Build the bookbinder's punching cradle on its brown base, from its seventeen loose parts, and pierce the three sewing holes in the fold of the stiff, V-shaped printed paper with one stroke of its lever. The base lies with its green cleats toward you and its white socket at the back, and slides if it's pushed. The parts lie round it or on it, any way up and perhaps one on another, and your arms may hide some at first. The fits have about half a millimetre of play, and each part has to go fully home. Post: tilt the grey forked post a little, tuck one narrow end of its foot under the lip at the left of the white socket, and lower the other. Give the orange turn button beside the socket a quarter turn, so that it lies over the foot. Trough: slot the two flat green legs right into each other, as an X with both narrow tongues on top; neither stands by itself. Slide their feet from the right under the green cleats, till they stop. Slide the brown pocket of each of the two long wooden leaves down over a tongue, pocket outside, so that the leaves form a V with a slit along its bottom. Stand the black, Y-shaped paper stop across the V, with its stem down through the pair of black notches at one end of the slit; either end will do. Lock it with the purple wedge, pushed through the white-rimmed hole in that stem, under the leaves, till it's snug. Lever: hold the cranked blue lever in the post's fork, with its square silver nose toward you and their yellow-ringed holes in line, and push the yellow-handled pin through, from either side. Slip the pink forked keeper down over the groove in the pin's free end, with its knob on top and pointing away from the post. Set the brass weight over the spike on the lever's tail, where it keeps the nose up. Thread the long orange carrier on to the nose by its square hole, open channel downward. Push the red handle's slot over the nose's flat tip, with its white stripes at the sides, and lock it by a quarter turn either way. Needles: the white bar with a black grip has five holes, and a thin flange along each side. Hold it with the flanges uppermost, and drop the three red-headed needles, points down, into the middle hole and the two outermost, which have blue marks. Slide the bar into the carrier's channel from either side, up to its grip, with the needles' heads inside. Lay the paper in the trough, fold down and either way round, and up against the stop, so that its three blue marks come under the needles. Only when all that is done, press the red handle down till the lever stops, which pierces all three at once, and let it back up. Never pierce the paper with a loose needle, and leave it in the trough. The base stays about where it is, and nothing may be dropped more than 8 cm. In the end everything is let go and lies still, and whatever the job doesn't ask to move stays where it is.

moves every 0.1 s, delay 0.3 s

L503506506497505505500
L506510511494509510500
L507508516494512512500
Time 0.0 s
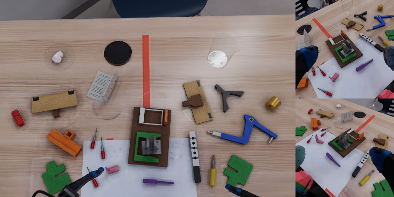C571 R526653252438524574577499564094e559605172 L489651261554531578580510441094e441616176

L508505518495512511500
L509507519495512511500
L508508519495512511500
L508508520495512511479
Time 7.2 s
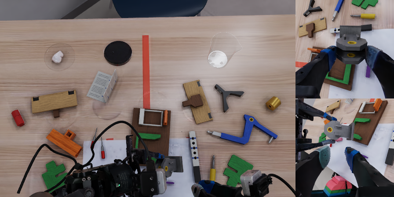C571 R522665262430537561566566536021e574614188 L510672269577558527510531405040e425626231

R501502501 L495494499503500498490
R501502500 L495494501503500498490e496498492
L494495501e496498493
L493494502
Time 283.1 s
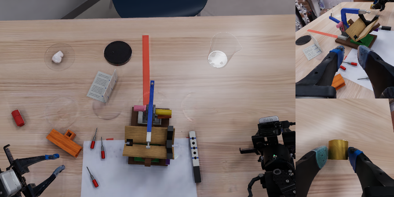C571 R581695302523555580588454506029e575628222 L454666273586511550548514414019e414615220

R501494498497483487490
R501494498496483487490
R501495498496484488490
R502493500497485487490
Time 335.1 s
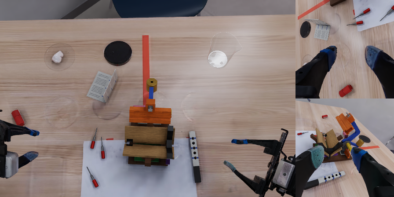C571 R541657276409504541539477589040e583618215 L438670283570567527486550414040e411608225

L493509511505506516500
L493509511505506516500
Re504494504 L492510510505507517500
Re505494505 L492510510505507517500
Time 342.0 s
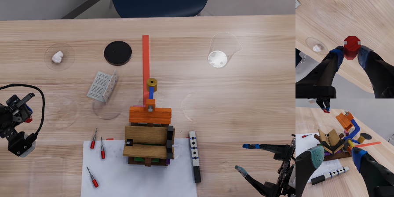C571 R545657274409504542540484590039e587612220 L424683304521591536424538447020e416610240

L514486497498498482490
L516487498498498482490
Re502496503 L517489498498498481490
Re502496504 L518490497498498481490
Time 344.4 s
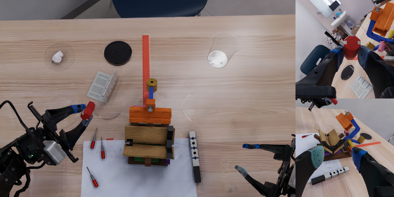C571 R545657274409504542540484590039e588611221 L470656299581491558549565442020e425627227

L521494494496488483490
L522494494496488484490
L522494494496487484490
L522496493495487484490
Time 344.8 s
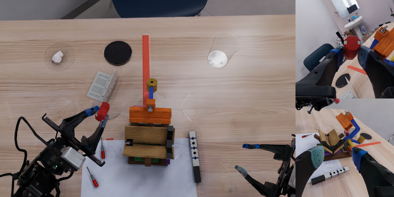C571 R545657274409504542540484590039e588611221 L478653298567476570571550450020e431632221

L523497493495487484490
L523499494495486485490
L522499495494485486490
L520502496494486487490
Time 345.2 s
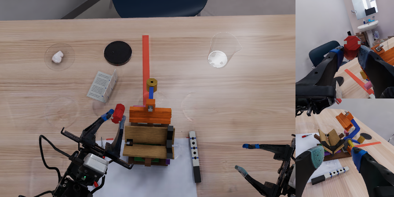C571 R545657274409504542540484590039e588611221 L488650296545467583588530464020e442637215

L518503496494488489490
L514504497495491491490
L508503497497495495490
L506503498497495496490
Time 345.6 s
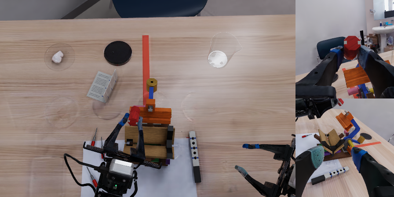C571 R545657274409504542540484590039e588611221 L494650295525466591596515479020e452640211

L506502498497495496490
L508502498497495495490
L507502498497494495490
L507502498497494496490
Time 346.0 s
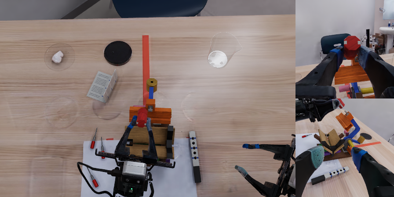C571 R545657274409504542540484590039e588611221 L498651295515468594599507486020e460641210

L506502498498495496490
L503502499498497497490
L501503499
L502501499
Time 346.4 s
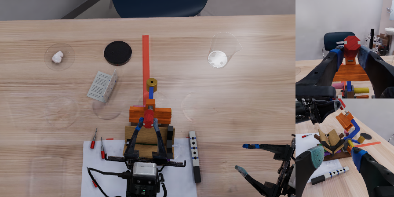C571 R545657274409504542540483590039e588611221 L501650294507470595600502493020e465640210

L502501499
L502501498
L502501498
L502501498
L503501498
L503501498
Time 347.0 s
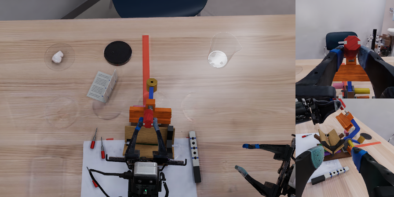C571 R545657274409504542540483590039e588611221 L500651295505470595600501495020e466640210

L503501498
L503501498
L503501498
L503501498
L503501499500500499490
L504501500501500498490
L500500500500500500490
L500500500
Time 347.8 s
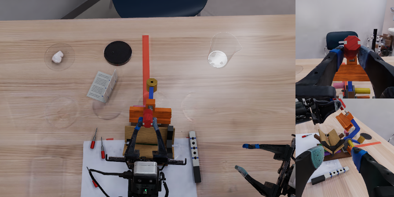C571 R545657274409504542540483590039e588611221 L500651295505470595600501496020e466640210

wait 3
L501503502
L503505503
L500500500
L500500500
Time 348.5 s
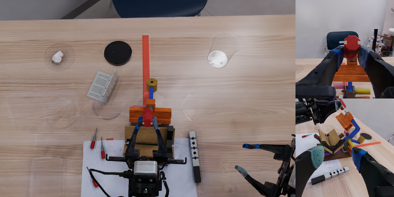C571 R545657274409504542540483590039e588611221 L500651295504470595600501496020e467640210

hold
L499503499
L499503499
L499501496
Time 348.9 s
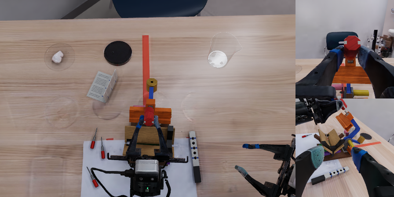C571 R545657274409504542540483590039e588611221 L501650296504470595600500496020e468640210

L499499493
L499504495
L500500500500500500490
L500500500
hold
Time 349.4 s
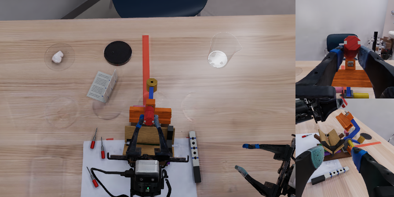C571 R545657274409504542540483590039e588611221 L501649296503468595600499497020e468640210

hold
L498498497
L498498497
L498500496
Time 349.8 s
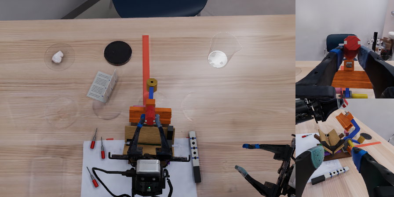C571 R545657274409504542540483590039e588611221 L501648296503468595600499497020e468640210

L498503495e496500497
L498504496
L499505496
L499506496
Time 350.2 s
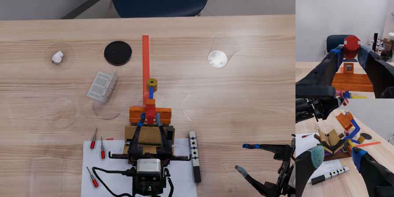C571 R545657274409504542540483590039e588611221 L501647296502467594600498497020e469640210

L499506496
L500509496498502502490
L501511495497503502490
L501513494497503503490
L501515493497503505490
L500500500500500500490
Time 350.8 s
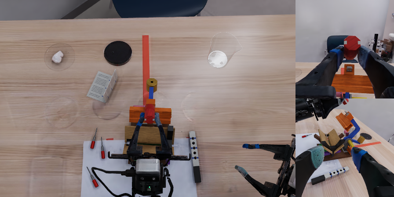C571 R545657274409504542540483590039e588611221 L501647296502468595600497497020e468640210

L500500500500500500490
L499499499
L498498500
L498498499
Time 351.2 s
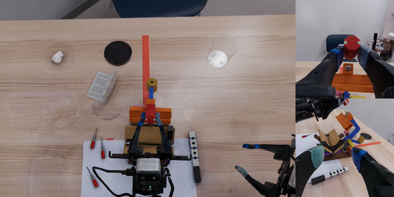C571 R545657274409504542540483590039e588611221 L501647296502468595600497497020e468640210

L499500500
hold
hold
L498506498500501503490
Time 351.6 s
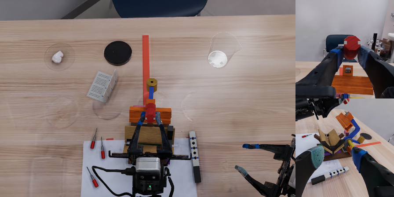C571 R545657274409504542540483590039e588611221 L501646296502468595600496497020e468640210

L498510497500501503490
L497513497500501503490
L497513498499501503490
L497511498499501503490
L498511500
L498512501
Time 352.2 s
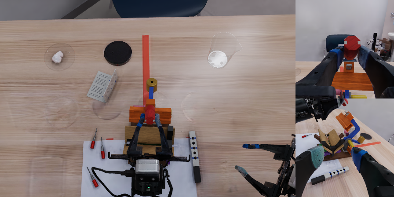C571 R545657274409504542540483590039e588611221 L501648296503468595600498496020e468640210

L498510502
L499504503e496501507
L498501503e495501506
L499498503
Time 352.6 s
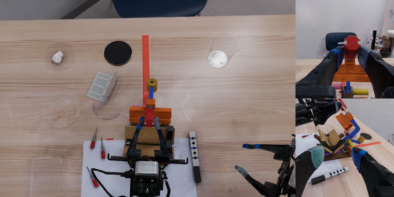C571 R545657274409504542540483590039e588611221 L501652295505469595600500495020e468640211

L498497503
L497498503
L497498503
L497498503
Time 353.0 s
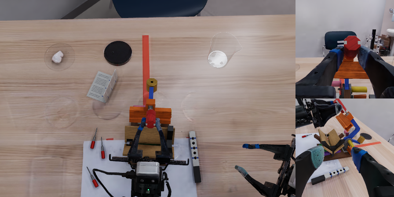C571 R545657274409504542540483590039e588611221 L502653295505470595600499495020e467641212

L498497504
L498497503
L499498502
L499498502
L499498501
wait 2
L499499502
L498498504
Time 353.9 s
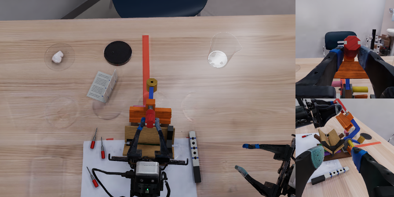C571 R545657274409504542540483590039e588611221 L501653295505470595600500494020e467641212

L499499504
L499500504
L500502504
L500504504
L500503503
L499501502
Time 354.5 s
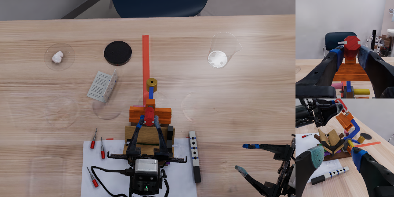C571 R545657274409504542540483590039e588611221 L501653297506469595600501494020e467641213

hold
hold
L499499498
L499497495499499500490
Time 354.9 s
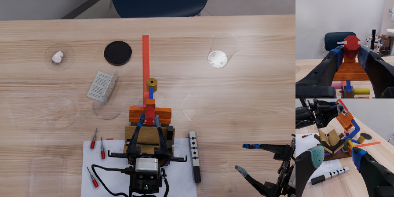C571 R545657274409504542540483590039e588611221 L501653297506469595600501494020e467641214

L500496494
L500498498
L501502502
L501504504
L501504505
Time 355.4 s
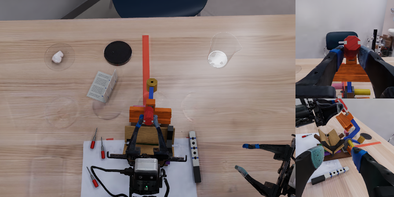C571 R545657274409504542540483590039e588611221 L500652297504470595600500496020e467641213

L502503504
L500501502
hold
hold
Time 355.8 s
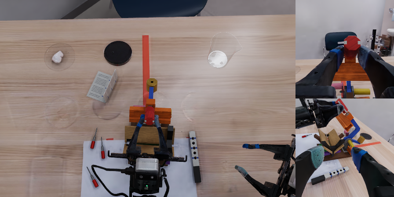C571 R545657274409504542540483590039e588611221 L501653297506469595600501494020e467641214

hold
L499498497
L499496494499500501490
L500493491
L499491489501500500490
L500495492
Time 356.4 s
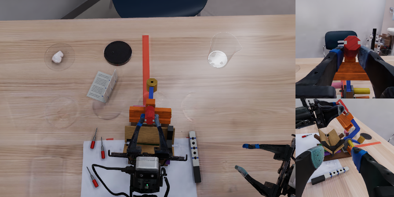C571 R545657274409504542540483590039e588611221 L501654297505472596600501495020e467641213

L502500495
L502501497
L502500498
L502500498
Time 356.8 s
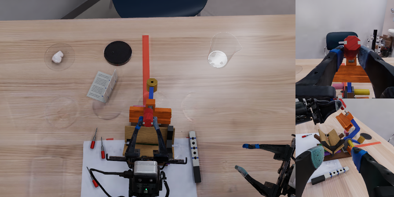C571 R545657274409504542540483590039e588611221 L500651295504470595600500496020e466641211

L502500498
hold
hold
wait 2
L500500501
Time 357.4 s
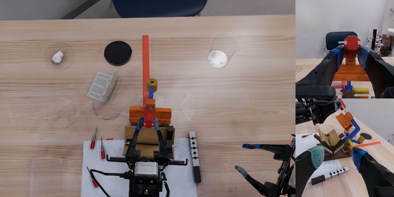C571 R545657274409504542540483590039e588611221 L501651295505470595600501495020e466641211

L500501502501500500490
L501503503
L501505505
L500502505
L499500504
L499499502
hold
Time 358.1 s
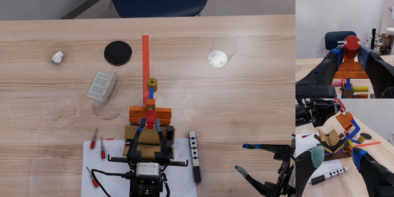C571 R545657274409504542540483590039e588611221 L501652295506470595600502494020e466641212

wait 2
L499500502
L499501503
L500502503
L500502503
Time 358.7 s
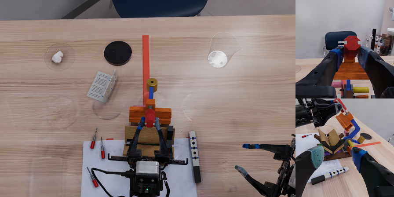C571 R545657274409504542540483590039e588611221 L501652295506470595600501495020e466641212

L501503504
L500503504
L500502503
hold
